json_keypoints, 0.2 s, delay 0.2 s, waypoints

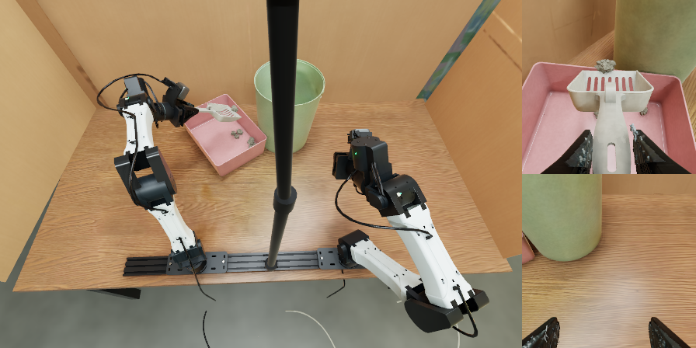R 223 -211 309, 81 -1 -58, -1 -100 0, 51. L 464 260 269, 53 -71 -46, -78 -62 6, 21. Camera -189 48 909, 51 -2 -86, -3 -100 0
{"right": {"points": [125.4, -209.9, 378.5, 223.4, -175.3, 308.9, 222.8, -245.8, 308.7]}, "left": {"points": [400.2, 345.2, 323.8, 448.2, 246.9, 270.3, 480.4, 272.6, 267.9]}}

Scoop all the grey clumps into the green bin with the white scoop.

{"right": {"points": [126.2, -211.6, 379.1, 223.6, -175.5, 309.1, 223.8, -247.0, 309.0]}, "left": {"points": [366.8, 322.9, 279.3, 417.7, 235.7, 213.7, 433.9, 247.6, 213.5]}}
